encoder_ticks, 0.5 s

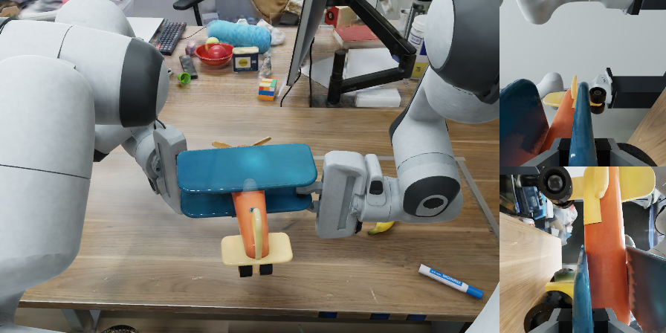R joints 8 25 -11 -138 91 86 153, 430 -67 174, 3 100 -1, 1 1 100, 13. L joints -8 47 16 -95 -48 54 -63, 446 142 176, -76 -65 0, 0 0 -100, 15. Camera -151 19 736, 77 2 -64, 2 -100 0
2136,2330,1924,477,3078,3022,3786,13,1962,2585,2225,963,1507,2663,1326,15

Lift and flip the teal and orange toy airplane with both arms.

2137,2330,1925,477,3087,3024,3785,0,1960,2588,2227,970,1511,2659,1327,43
